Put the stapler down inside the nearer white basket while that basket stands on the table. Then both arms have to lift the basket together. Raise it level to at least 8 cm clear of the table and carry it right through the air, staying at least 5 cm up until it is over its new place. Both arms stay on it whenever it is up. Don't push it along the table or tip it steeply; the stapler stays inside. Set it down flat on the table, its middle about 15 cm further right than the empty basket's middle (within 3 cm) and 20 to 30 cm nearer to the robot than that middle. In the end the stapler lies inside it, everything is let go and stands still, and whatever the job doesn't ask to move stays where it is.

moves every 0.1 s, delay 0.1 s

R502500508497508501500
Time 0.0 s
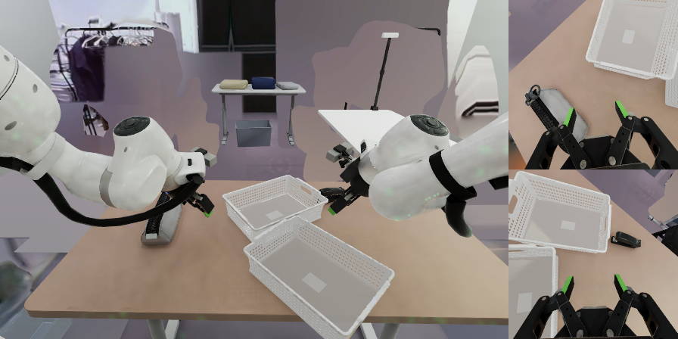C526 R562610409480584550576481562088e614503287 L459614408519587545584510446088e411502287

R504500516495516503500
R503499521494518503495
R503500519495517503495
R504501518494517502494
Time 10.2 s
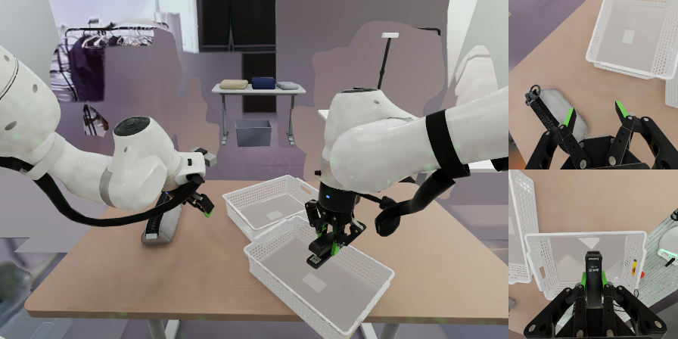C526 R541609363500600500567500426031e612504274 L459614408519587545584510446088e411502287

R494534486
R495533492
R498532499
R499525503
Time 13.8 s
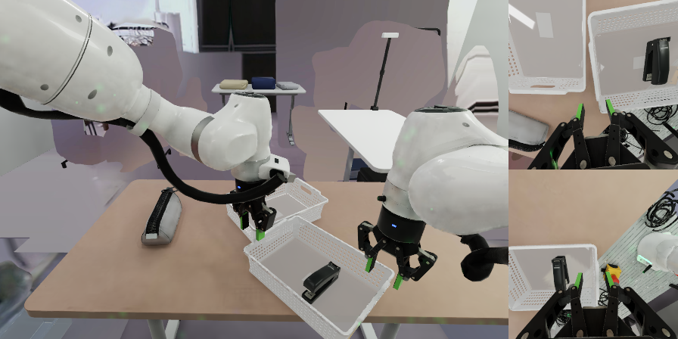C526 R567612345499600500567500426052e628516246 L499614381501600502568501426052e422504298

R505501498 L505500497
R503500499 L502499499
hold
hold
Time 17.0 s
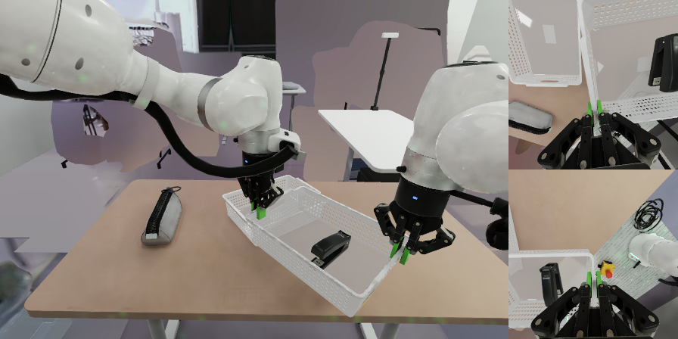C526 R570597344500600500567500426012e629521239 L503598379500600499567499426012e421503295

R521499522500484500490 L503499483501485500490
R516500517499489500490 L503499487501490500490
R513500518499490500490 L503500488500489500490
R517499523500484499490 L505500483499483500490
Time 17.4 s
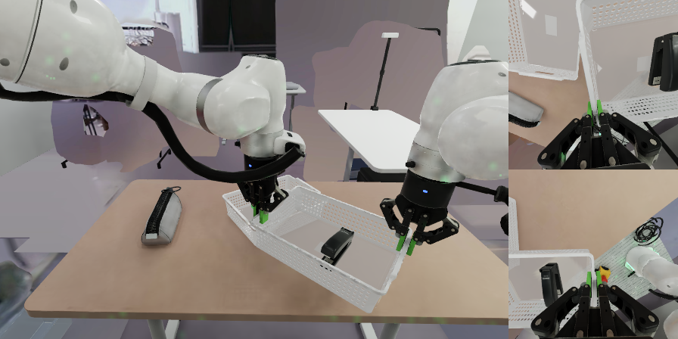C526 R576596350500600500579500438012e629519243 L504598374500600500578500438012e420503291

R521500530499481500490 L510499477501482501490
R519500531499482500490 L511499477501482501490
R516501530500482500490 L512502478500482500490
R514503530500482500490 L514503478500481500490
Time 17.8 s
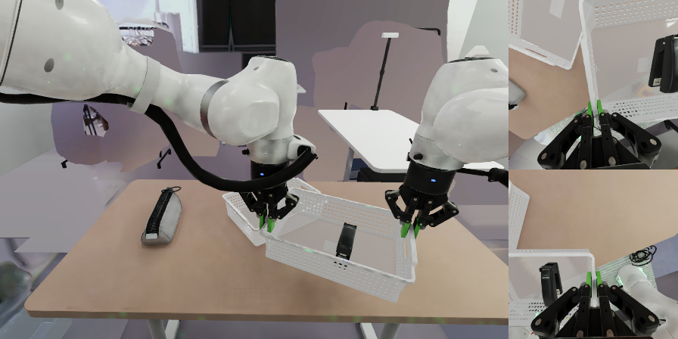C526 R584596361500600500593500462012e629513251 L508598365500600500592500462012e419502288

R511505530500482500490 L515505478500481500490
R508507530500482500490 L515507478500482500490
R505510527500483499490 L516510480500483500490
R504512525500484499490 L516512481500484500490
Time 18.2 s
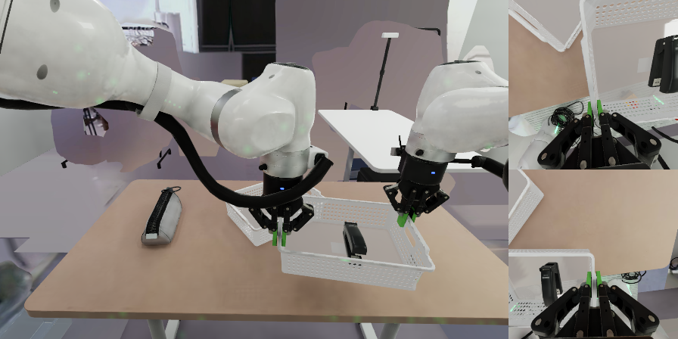C526 R588599373500600500599500489012e628508262 L514600356500600500599500489012e420503287

R504522515500491500490 L511522490500491500490
R504531506 L506532499
R502523501 L502524503
R501522501 L501522501
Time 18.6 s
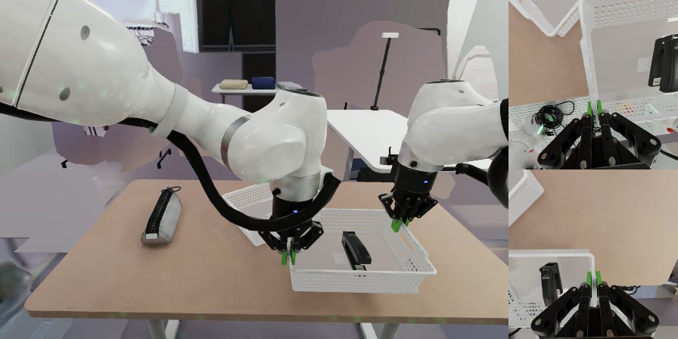C526 R590609378500600499600500500012e626505271 L518610353500600500600500499012e423503290

R499525502 L500525500
R500528501 L500528500
R500522502 L500522501
R499514502 L500514501
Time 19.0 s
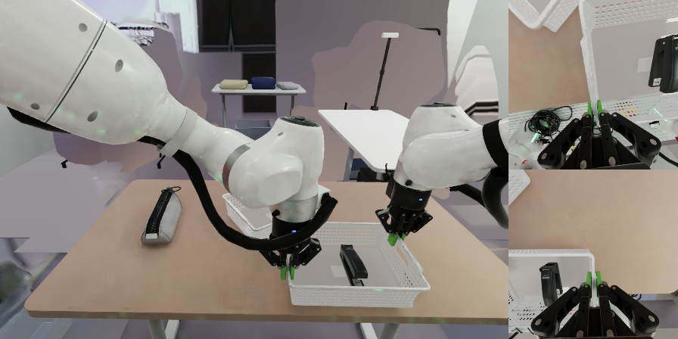C526 R590619378500600500600500500012e624504275 L518620353500600500600500500012e426504294

R499513501 L500512500
R499510501 L500510500
R499502502501500500540 L500502501500500501540
R499501501500500500540 L500500500500500501540
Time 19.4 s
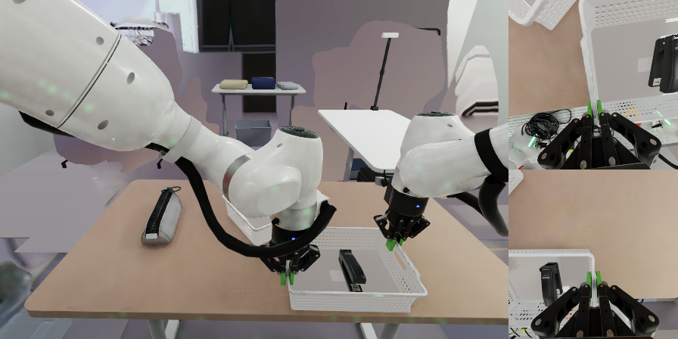C526 R590623378500600500600500500012e623504277 L518624353500600500600500500013e427504296

R500501500500500500539 L500501499500500500538
R501501501500501500529 L500501499499500500528
R500488501500501500524 L499488499499500500523
R500475501500501500514 L500474499499500500514
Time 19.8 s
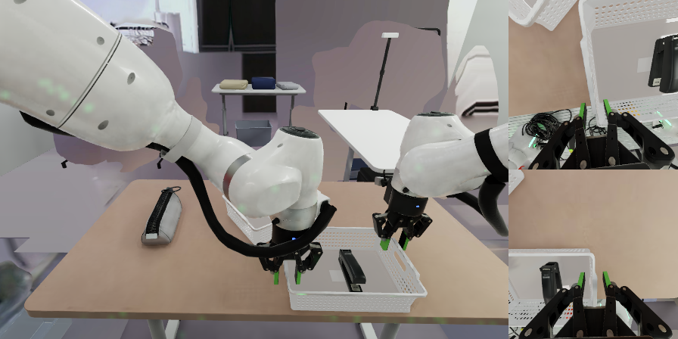C526 R590622378500600500600500500047e624504276 L518623353500600500600500500047e426504296

R500458500500500500533 L499458499500500500534
R501453499500500500529 L499454498500500500529
R501456499500500499528 L499457498499500500528
R501461499500500499518 L499461499499501501518
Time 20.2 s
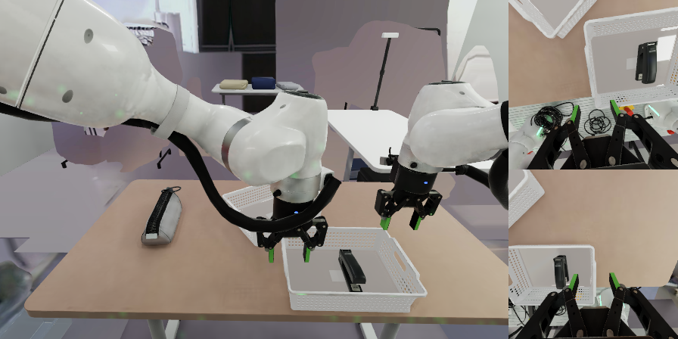C526 R590605379499600500600501500074e626506270 L518606353501600501600499500074e423503290

R500480500500501500508 L500480499499501501509
R501496500 L500495499
R500505500 L500505499
R499502502 L501502499
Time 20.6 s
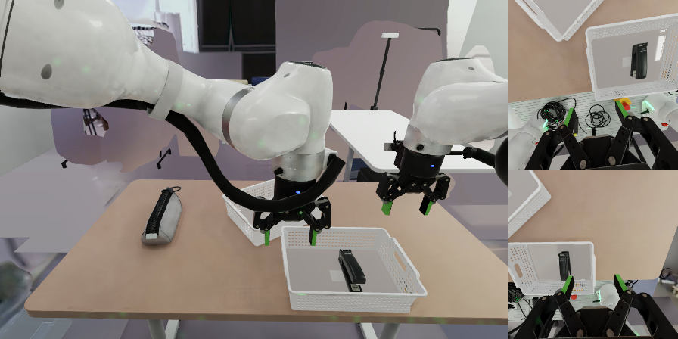C526 R590598378500600500600500499088e627507267 L518599353499600500600501499088e421503288

hold
hold
hold
hold
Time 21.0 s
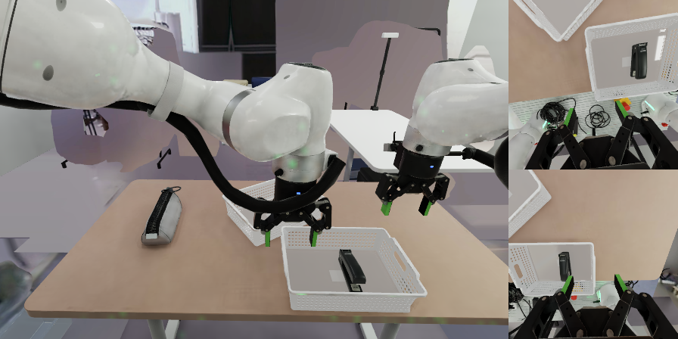C526 R590598378500600500600500499088e627506267 L518599353500600500600500499088e421503288

hold
hold
hold
hold
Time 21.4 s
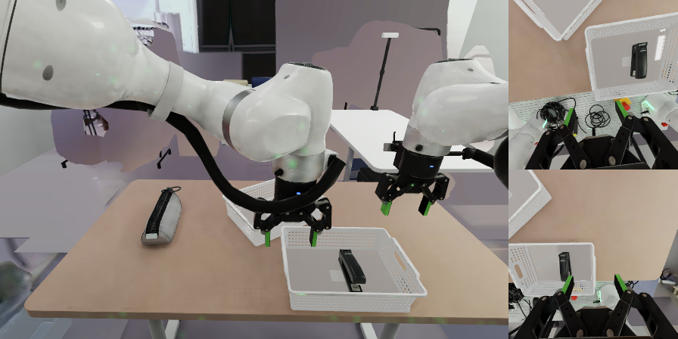C526 R590598379500600500600500499088e627506267 L518599353500600500600500499088e421503288

hold
hold
hold
hold
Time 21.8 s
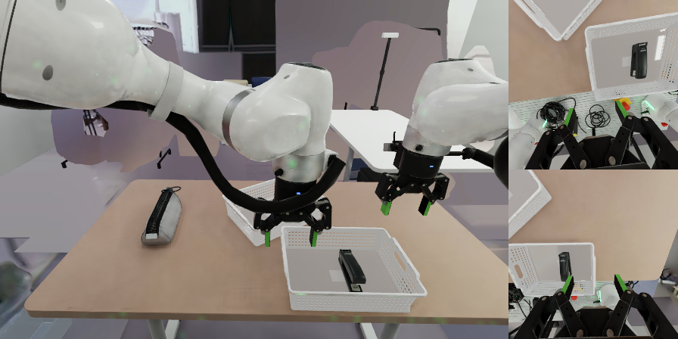C526 R590598379500600500600500499088e627506267 L518599353500600500600500499088e421503288

hold
hold
hold
hold
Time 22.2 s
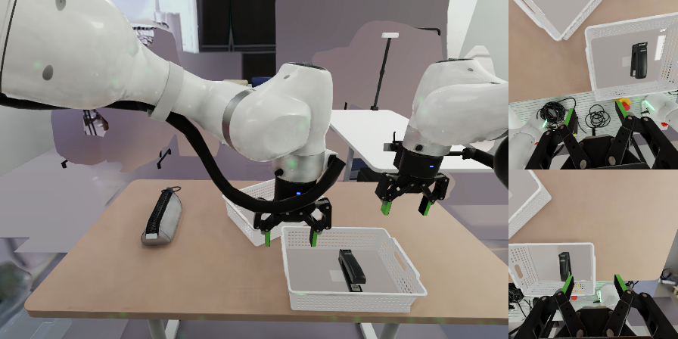C526 R590598379500600500600500499088e627506267 L518599353500600500600500499088e421503288

done
